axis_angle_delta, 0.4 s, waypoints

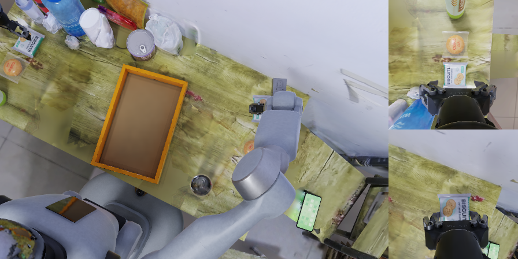R 605 -327 63, 16 7 -98, 39 -92 0, 80. L 457 579 94, 0 0 -100, -1 100 0, 101. Camera 258 -224 1383, 13 7 -99, 44 -90 0

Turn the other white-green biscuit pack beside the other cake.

right position: -2.9 -1.4 0.8; rotation: -0.01 0.00 1.00 25.1; gripper: 7.4
left position: 0.0 0.0 0.0; gripper: 10.2
